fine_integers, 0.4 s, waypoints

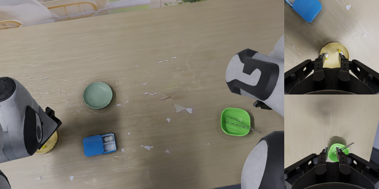R 338 -434 133, 0 0 -100, -100 -1 0, 24. L 385 215 50, -1 0 -100, -68 73 1, 39. Camera 48 -25 983, 40 -8 -91, -21 -98 0
33816,-43352,13281,22289,-22119,-10,2414,38475,21505,5047,11490,-29152,-94,3918

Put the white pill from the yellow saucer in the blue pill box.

33802,-43339,13280,22333,-22088,-64,2399,39366,22020,4385,11504,-29186,-6,3947
